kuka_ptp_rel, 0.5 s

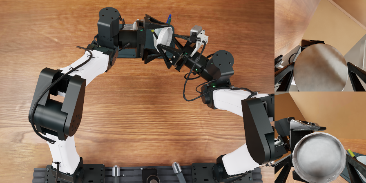R joints 10 97 35 67 -41 31, 395 -63 229, 62 78 4, 69 -53 -48, 84. L joints -18 114 71 31 70 -110, 401 -53 231, 2 -100 -7, 54 -5 84, 93. Camera 8 36 881, 32 0 -95, -1 -100 0

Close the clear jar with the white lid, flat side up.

R: PTP_REL {A1 0.02, A2 0.05, A3 0.07, A4 0.01, A5 -0.34, A6 0.06}
R: GRIP(43.4)
L: PTP_REL {A1 -0.04, A2 0.11, A3 0.07, A4 0.08, A5 0.02, A6 -0.41}
L: GRIP(43.4)
